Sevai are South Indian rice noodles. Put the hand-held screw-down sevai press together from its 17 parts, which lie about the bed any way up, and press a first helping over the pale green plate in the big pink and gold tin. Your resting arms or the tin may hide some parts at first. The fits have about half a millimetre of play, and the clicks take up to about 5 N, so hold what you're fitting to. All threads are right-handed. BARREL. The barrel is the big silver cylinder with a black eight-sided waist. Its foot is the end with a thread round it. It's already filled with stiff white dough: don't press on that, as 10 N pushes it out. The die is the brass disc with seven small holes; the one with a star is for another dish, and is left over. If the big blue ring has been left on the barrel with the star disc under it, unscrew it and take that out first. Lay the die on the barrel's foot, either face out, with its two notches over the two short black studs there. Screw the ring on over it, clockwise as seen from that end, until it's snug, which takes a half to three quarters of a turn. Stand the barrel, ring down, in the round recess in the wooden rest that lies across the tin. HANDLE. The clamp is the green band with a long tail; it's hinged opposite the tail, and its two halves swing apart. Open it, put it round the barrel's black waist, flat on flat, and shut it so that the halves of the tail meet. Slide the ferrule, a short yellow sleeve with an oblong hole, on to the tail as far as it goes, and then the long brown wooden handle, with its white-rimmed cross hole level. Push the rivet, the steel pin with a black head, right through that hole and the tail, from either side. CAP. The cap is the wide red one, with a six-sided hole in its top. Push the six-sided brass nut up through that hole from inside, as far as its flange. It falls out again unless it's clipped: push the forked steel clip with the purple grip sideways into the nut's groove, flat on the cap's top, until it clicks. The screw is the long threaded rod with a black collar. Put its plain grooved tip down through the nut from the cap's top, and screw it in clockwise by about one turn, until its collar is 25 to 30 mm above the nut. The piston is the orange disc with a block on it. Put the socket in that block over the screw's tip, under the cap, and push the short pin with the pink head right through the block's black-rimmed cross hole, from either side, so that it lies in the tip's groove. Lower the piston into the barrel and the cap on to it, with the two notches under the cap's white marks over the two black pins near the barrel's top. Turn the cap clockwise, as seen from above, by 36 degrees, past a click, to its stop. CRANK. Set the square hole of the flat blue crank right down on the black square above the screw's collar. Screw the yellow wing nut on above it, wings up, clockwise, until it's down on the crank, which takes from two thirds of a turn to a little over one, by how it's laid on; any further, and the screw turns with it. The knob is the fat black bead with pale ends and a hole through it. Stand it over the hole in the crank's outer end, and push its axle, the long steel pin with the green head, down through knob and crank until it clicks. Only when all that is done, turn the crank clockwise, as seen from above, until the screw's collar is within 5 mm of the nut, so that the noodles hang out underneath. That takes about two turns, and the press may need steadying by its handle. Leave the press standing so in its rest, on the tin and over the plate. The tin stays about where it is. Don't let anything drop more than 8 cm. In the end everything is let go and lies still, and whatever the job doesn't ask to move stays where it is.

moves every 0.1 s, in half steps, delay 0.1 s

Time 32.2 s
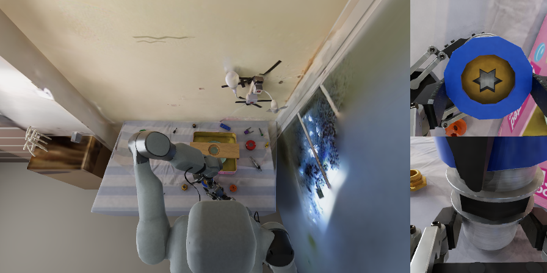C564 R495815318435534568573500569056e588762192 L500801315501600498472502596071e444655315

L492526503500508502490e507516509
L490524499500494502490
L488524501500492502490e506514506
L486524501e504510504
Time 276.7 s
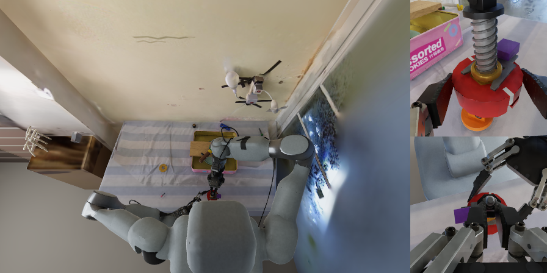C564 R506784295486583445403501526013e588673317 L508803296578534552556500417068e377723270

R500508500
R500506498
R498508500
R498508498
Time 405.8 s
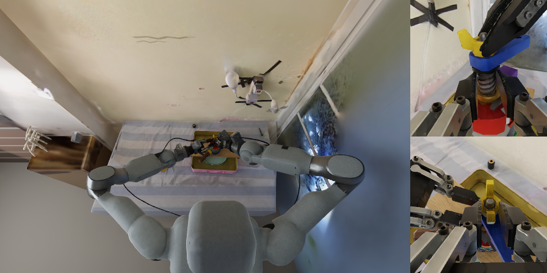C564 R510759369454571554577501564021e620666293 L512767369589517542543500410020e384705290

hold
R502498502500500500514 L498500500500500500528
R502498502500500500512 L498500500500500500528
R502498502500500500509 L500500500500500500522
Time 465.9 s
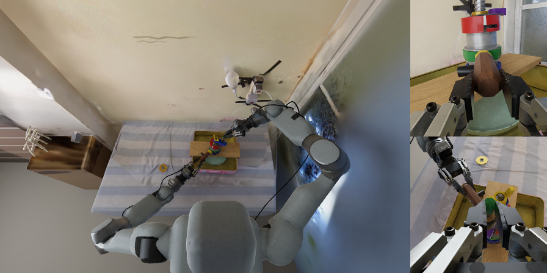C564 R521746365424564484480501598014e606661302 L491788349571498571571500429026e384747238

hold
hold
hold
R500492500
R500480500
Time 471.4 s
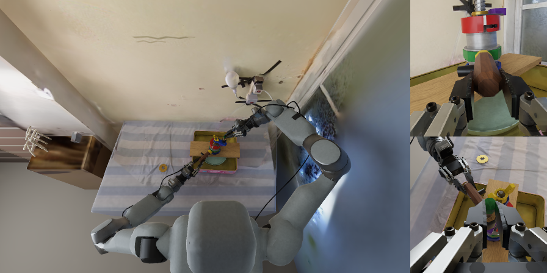C564 R522746365425564484480501598014e607661302 L491788349571498571571500429026e384747238

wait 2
R498506500498500498490
R498508498
R500508498502500496490
R502508498504500498490
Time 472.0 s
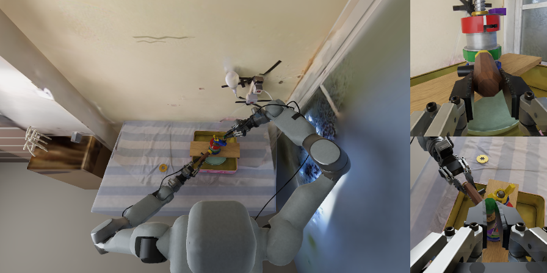C564 R522746365425564484480501598014e607661302 L491788349571498571571500429026e384747238

R504506498504500502490
R504506498500500504490
R504508500496500504490
R502508500494500502490
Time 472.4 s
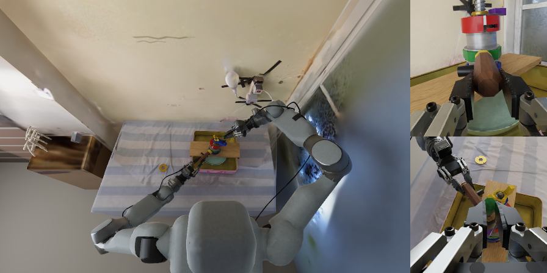C564 R522746365424563485480499598014e607661302 L491788349571498571571500429026e384747238

R502508502494500500490
R500508500494500496490
R498508498497500492490
R500508496500500494490
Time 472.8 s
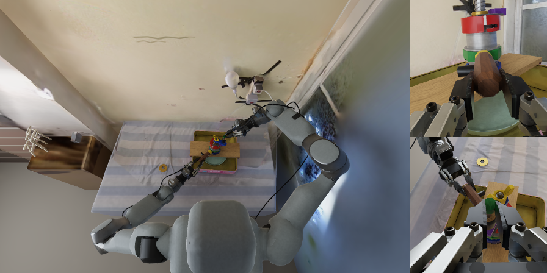C564 R522746365424563483480503598014e607662302 L491788349571498571571500429026e384747238

R502506496504500498490
R504506496
R504506496
R504508498
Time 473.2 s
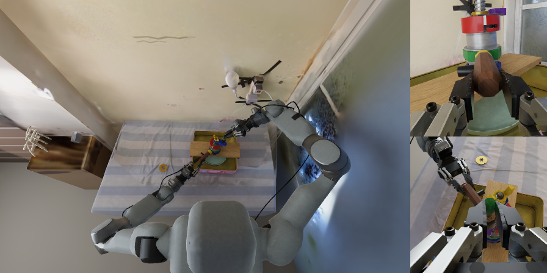C564 R521746365424563484480501598014e607661302 L491788349571498571571500429026e384747238

R504508498
R500500500
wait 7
R500502500
R500504500
R500506500
R502508500
R502510500
R500512500
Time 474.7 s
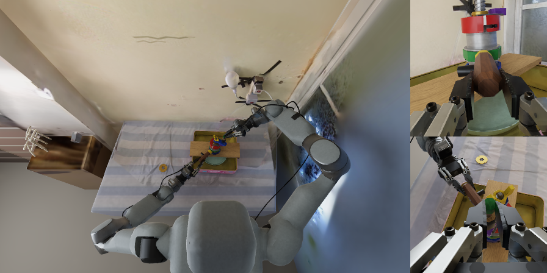C564 R521746365425564484480501598014e607661302 L491788349571498571571500429026e384747238

R500514498
R500500500
hold
hold
hold
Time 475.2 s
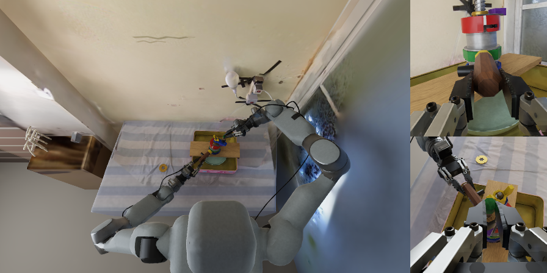C564 R521746365425564484480501598014e606661302 L491788349571498571571500429026e384747238

hold
R500490500
R500480500
R498472500
R498466502
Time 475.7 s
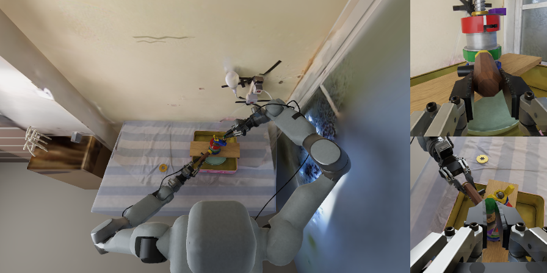C564 R522744365425565484480502598014e606660301 L491788349571498571571500429026e384747238

R498466502
R496466502
R498466502
R498464502
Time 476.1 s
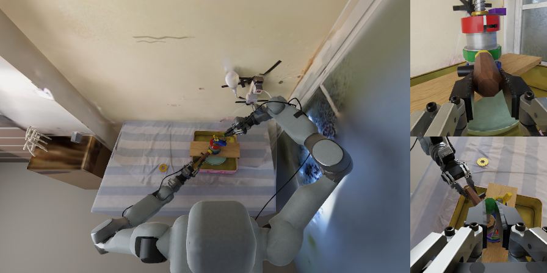C564 R522740365426565484480502598014e607658300 L491788349571498571571500429026e384747238

R498476504
R498486504
R498492502
R498494502
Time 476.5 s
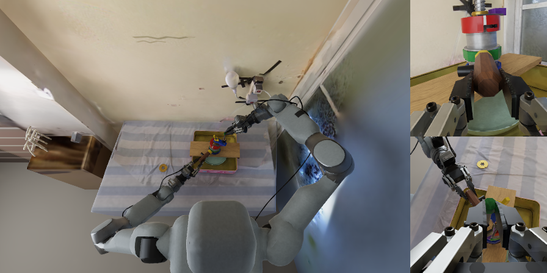C564 R522737365425564484480502598014e607657300 L491788349571498571571500429026e384747238

R498494502
R498492502
R500494502
hold
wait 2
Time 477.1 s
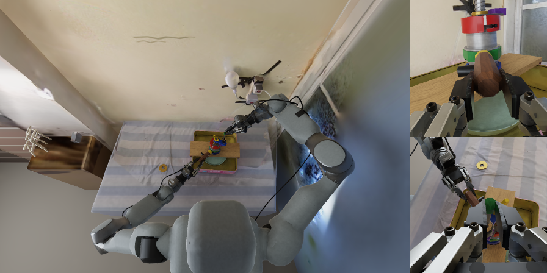C564 R522736365425564484480501598014e607657300 L491788349571498571571500429026e384747238

R502502498
R504504494498498498490
R504504494
R500504498
R500504500
R500504500
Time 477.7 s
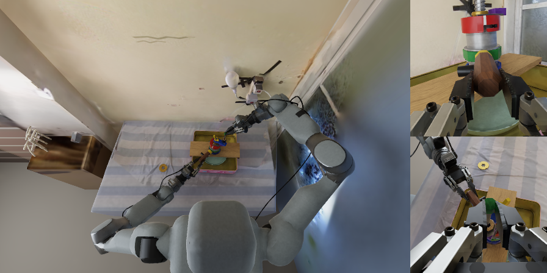C564 R522736365426565483479502598014e607657300 L491788349571498571571500429026e384747238

R500504500
R498504498
R500504498
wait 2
R498504500
R498506500498502500490
R500506500
R500506500
R500506500
R500506500
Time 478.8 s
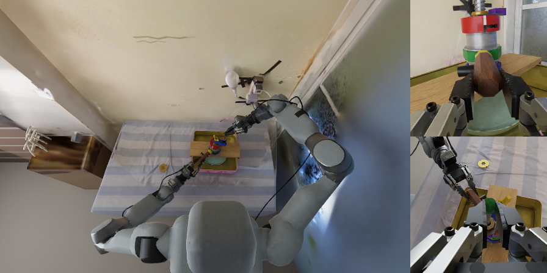C564 R522738365426565483480503598014e607657300 L491788349571498571571500429026e384747238

R500510500
R500514498
R500514498
R498512498
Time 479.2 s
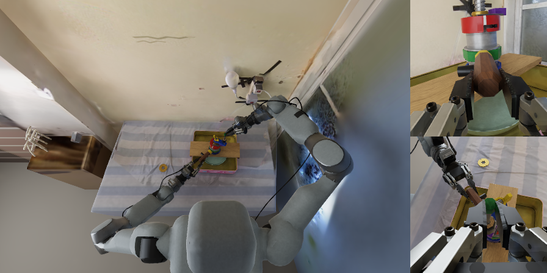C564 R522740365426565483480503598014e607658300 L491788349571498571571500429026e384747238

R500514500
R500512500
R500514500
R500514500
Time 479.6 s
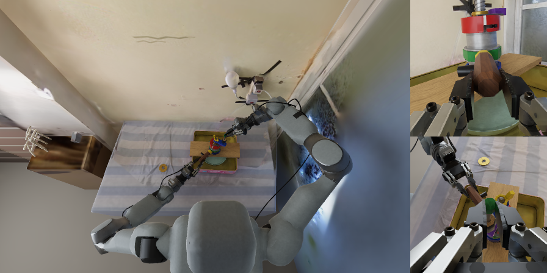C564 R522742364425564483480503598014e607659301 L491788349571498571571500429026e384747238

R500512500
R500512500
R498514500
R500512500
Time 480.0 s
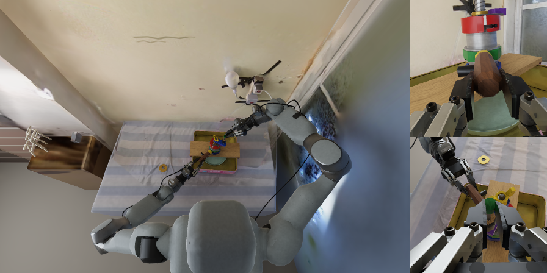C564 R522744364425564483480503598014e607660301 L491788349571498571571500429026e384747238

R500512500
R498514500
R498514500
R500514500
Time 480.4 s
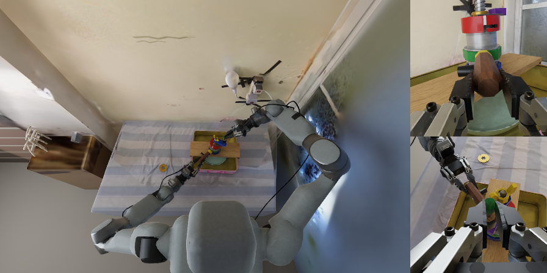C564 R522746364425564483480503598014e606661302 L491788349571498571571500429026e384747238

R500500500
hold
hold
hold
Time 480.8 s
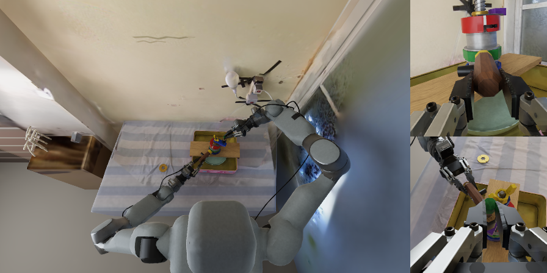C564 R522746365425564483480503598014e606661302 L491788349571498571571500429026e384747238

hold
R500502500
R498504500
R500504498500500498490
R500504498502500496490
R500504498504500498490
R502504498504500502490
R504506500500500506490
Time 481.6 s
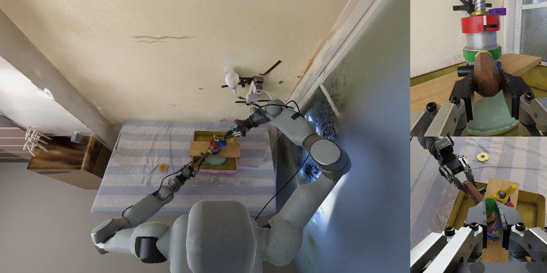C564 R521746364426565484480500598014e606660302 L491788349571498571571500429026e384747238

R504506502498500506490
R502506502496500504490
R500506502494502502490
R500506502494502498490
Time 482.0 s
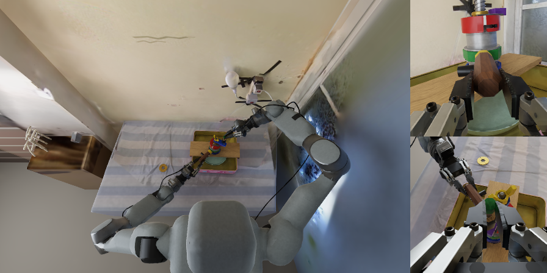C564 R522746365424562483480502598014e607662302 L491788349571498571571500429026e384747238

R498506500496500494490
R500506498500500496490
R502504498504500498490
R502504498
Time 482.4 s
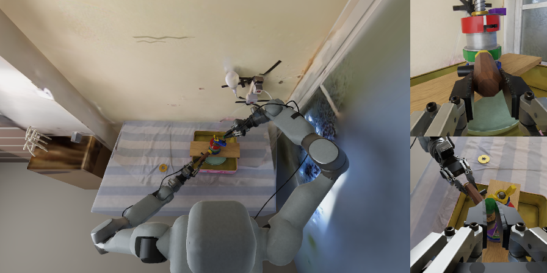C564 R521746365425564483480503598014e606661303 L491788349571498571571500429026e384747238

R504504498
R504504498
R504504498
R500500500
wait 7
R500502500
R500504500
R500506500
R500508500
R500510500
R500512500
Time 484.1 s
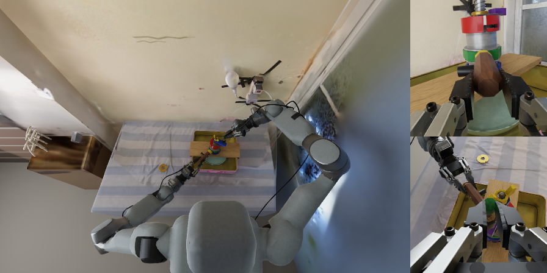C564 R521746365425564483480502598014e606661302 L491788349571498571571500429026e384747238

R500500500
hold
hold
hold
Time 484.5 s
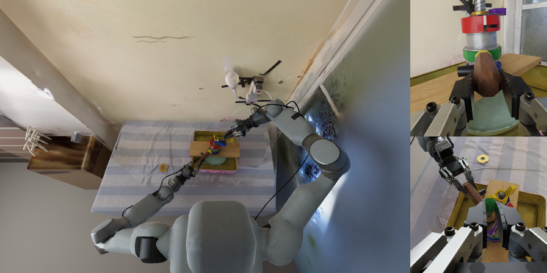C564 R521746365425564483480502598014e606660302 L491788349571498571571500429026e384747238

R500490500
R500480500
R500470500
R496466502
R496464502
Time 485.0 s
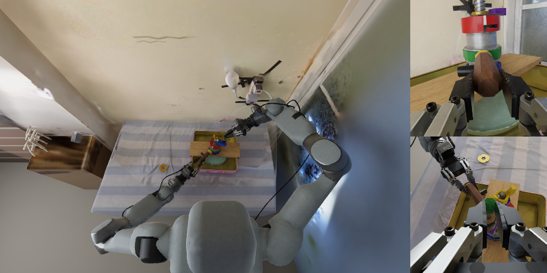C564 R522743364426565483481503598014e606659301 L491788349571498571571500429026e384747238

R496464502
R496462502
R498464502
R498474504
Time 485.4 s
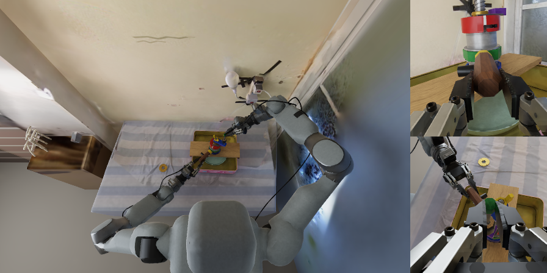C564 R522739364426565483480503598014e606657300 L491788349571498571571500429026e384747238

R498484504
R500490504
R500490504
R498490504
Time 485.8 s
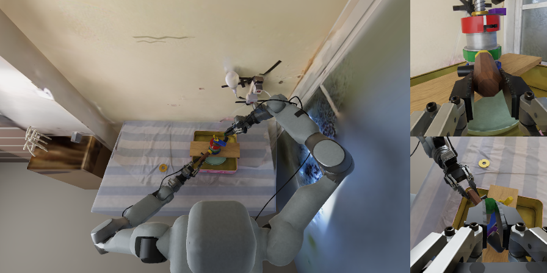C564 R522737364426565483480503598014e606657300 L491788349571498571571500429026e384747238

R498490504
R500494502
R500496502
hold
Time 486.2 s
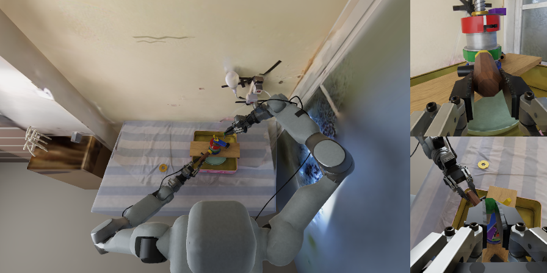C564 R522736365426565483480503598014e606657300 L491788349571498571571500429026e384747238

hold
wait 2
L500500500500500500514
L500500500500500500512
L500500500500500500509
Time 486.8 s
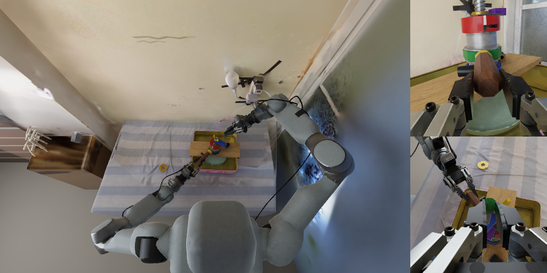C564 R521736365425564483480503598014e607657300 L491788349571498571571500429031e384747238

hold
hold
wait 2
R512516503510490497490 L496500496
R524532508518482493490 L492500493
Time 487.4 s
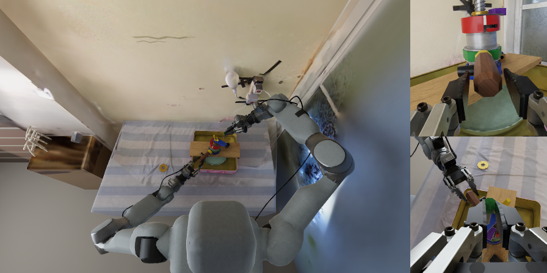C564 R522736365426565483479501598014e606657300 L491788349571498571571500429036e384747238

R537556512529474486490 L491500491
R547572515535466482490 L491500491
R551578517539462481490 L491500491e501500480
R555582520541460481490 L491500491e501502478
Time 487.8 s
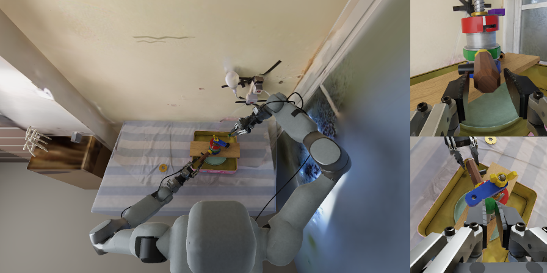C564 R530748368437576485457482588014e605657302 L490788347571498571571500429036e383745237

R553580515541458481490 L489498489
R551582513539460481490e520524497 L489494487
R550582509539460481490e537534490 L489490487
R545578511541458485490 L489486489
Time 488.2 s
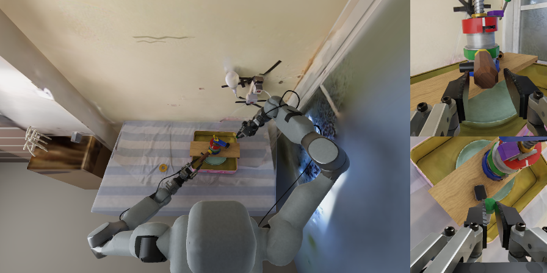C564 R543764373454589495429467562014e605659302 L488788345571499571571500429036e382744233

R544578507539458483490 L485488487e493490478
R546578507539458483490 L483490485e496490474
R546580507539458483490e550548477 L481496483
R546582505539460485490e550550475 L483498483
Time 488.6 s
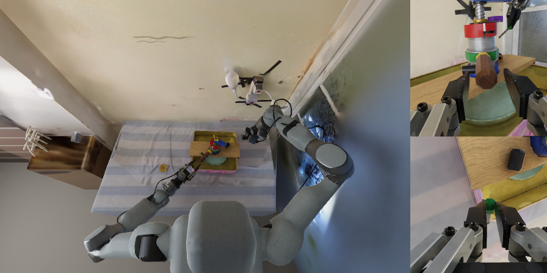C564 R555780378467594512410465524014e613666299 L485785343571498571571500429036e380742230

R542582505539460485490 L483500483
R544584503539458483490 L485502485
R544584503539458483490 L487502487e502498476
R548586501539458483490e519530487 L487500489e504500472
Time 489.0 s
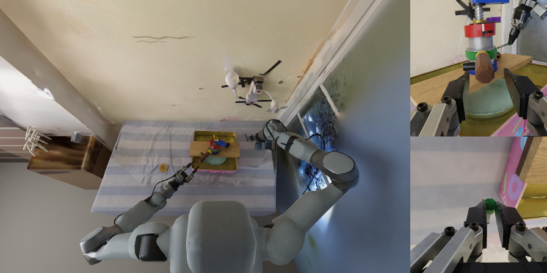C564 R566795383473590533404477485014e621675294 L482785339571498571571500429036e379739228

R548586501537460482490e512528495 L487500489
R552588499537460482490 L489500491
R536578494523474489490 L491500491
R525570488508490495490 L493500491e505502478
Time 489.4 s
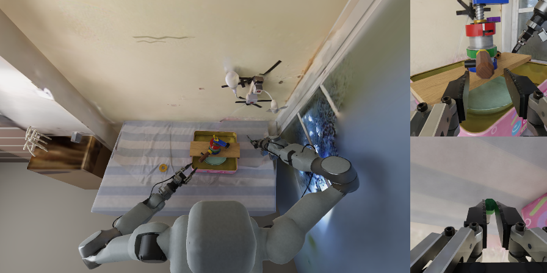C564 R576812385472581551412498453014e624682293 L480786337571498571571500429036e379738225

R506534498504496496490 L496500494e507504480
R500516494
hold
hold
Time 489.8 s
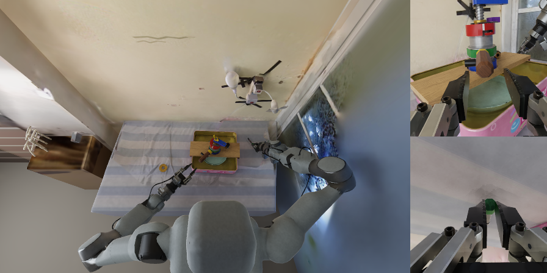C564 R577816385472581552412501452014e624685294 L479785337571498571571500429036e379739223

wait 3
R498506498500496502490
R496512496502494504490
R502512498
R504512496
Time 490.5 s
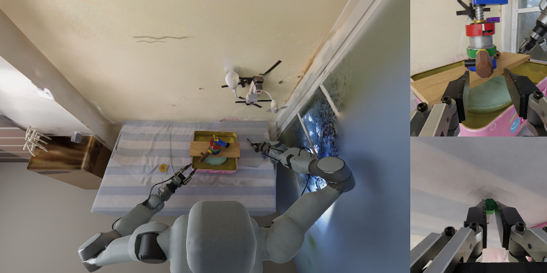C564 R576818384469580552414500449014e624686294 L479785337571498571571500429036e379739223

R502506500
hold
hold
hold
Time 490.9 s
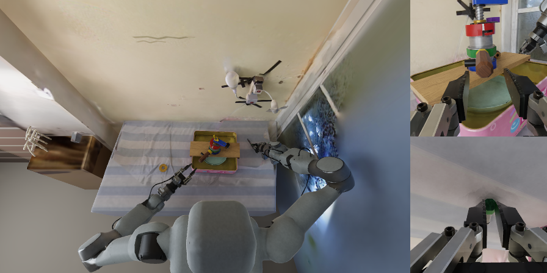C564 R576818385469580552414500449014e624686294 L479785336571498571571500429036e379739223

hold
R500502498498500502533
R500502498498500502533
R502500500500500500527
R502500500500500500509
hold
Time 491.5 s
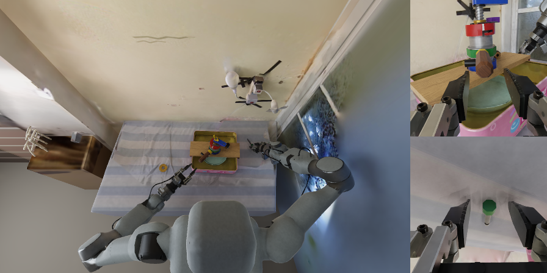C564 R576819385469580551414499449045e624686294 L479785336571498571571500429036e379739223

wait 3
R507484492
R511468483
R509434481496506500500
R503412484490510499500
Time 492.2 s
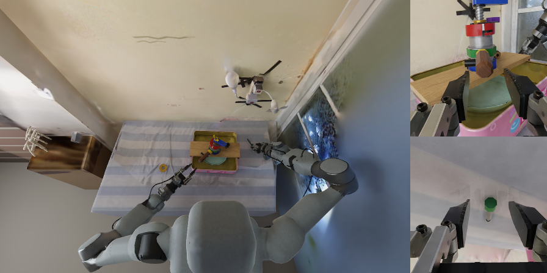C564 R579814381471582550413499451045e626682291 L479785336571498571571500429036e379739223

R482386497476524502500
R472376502464536502500
R427398511462536500500
R399434511460538499500e394430587
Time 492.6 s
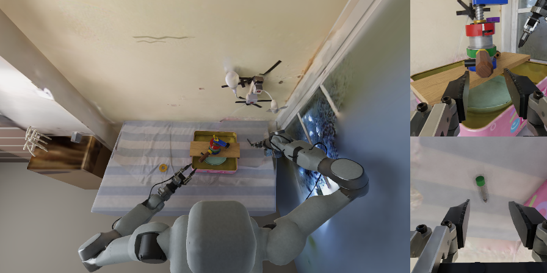C564 R574793379480592533404488476045e620670292 L479785336571498571571500429036e379739223

R383464504458536499500e365438601
R391470507458538495500
R391474509458540495500
R389478509458540495500
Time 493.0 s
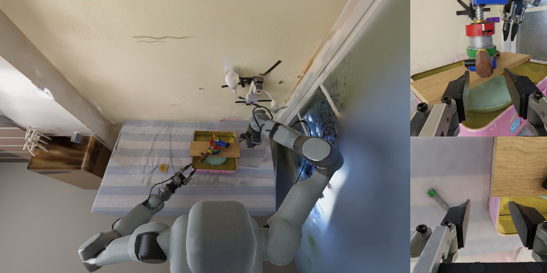C564 R552788377485599508401485506045e599663307 L479785336571498571571500429036e379739223

R407480510458540497500
R427484511456542497500
R459492513460540499500e447594541
R479496515466536500500
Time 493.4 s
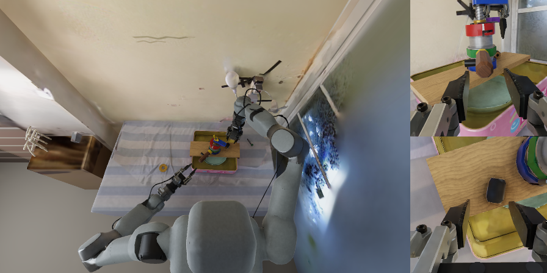C564 R533784375485596476409496540045e578673320 L479785336571498571571500429036e379739223

R499500514484522499500
R501502514498506500500
R498498504
hold
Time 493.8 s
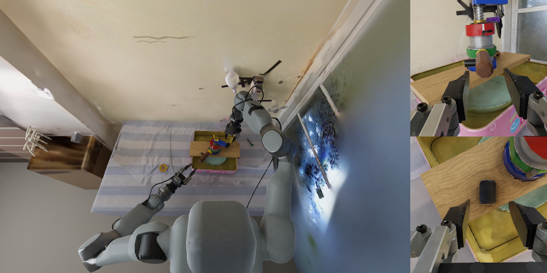C564 R533784377483594470413500549045e573681323 L479785336571498571571500429036e379739223

hold
hold
R494518494
R495538490
R493550482
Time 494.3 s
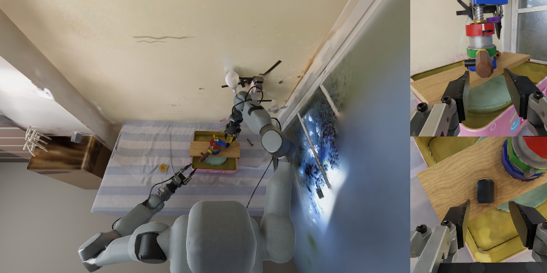C564 R532786377483594471413499549045e573682323 L479785336571498571571500429036e379739223

R493550480
R493544482e512528501
R495540484e514530501
R493522490
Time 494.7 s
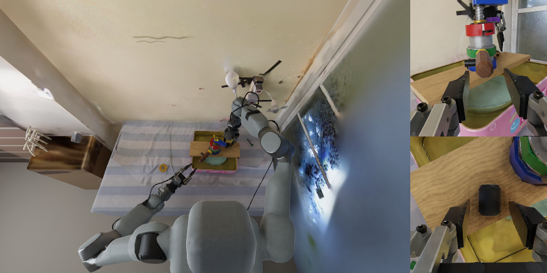C564 R531795374484594470412501548045e573686323 L479785336571498571571500429036e379739223

R498506496
hold
hold
R502500500500502500465
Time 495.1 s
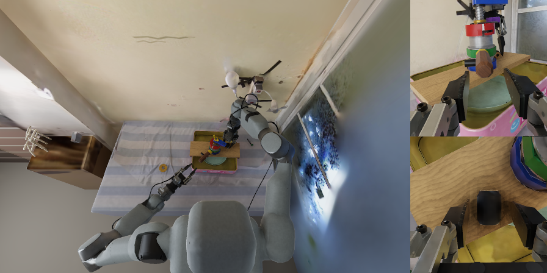C564 R530797373483594470413500548045e574688323 L479785336571498571571500429036e379739223

R502500500500500500465
R500500500500500500475
R500500500500500500487
R500500500500500500487
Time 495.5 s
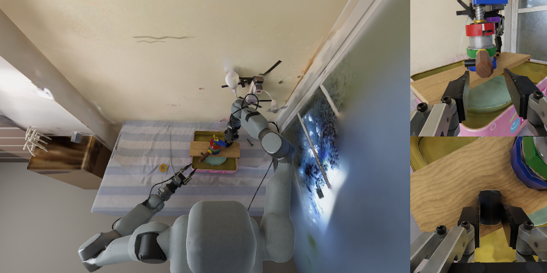C564 R531797373483594470413500549023e574688323 L479785336571498571571500429036e379739223

R500500500500500500487
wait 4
R504488504 L500500502500500500512
R506474506 L502502502500500500512
R517452509497504508490 L504502504500500500509
R528438508495508514490 L504502504e513516485
